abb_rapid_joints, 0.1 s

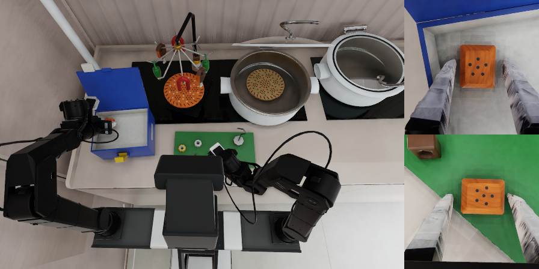R joints 55 104 -25 -35 -15 7, 231 -63 28, 52 43 -74, 65 -76 0, 60. L joints 7 89 -46 5 -8 7, 344 353 108, 58 -4 -81, -6 -100 0, 49. Camera 9 -31 844, 37 2 -93, 3 -100 -1
T_ROB_R: MoveAbsJ [55.3,103.6,-25.5,-35.0,-14.7,6.8], vmax, fine, tool0;
T_ROB_R: g_MoveTo 59.5;
T_ROB_L: MoveAbsJ [7.0,89.4,-46.3,4.7,-7.8,7.4], vmax, fine, tool0;
T_ROB_L: g_MoveTo 48.5;

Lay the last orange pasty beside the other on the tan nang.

T_ROB_R: MoveAbsJ [54.9,103.9,-25.6,-34.6,-14.5,6.5], vmax, fine, tool0;
T_ROB_L: MoveAbsJ [6.8,90.1,-45.3,3.5,-7.8,7.4], vmax, fine, tool0;
T_ROB_L: g_MoveTo 49.0;
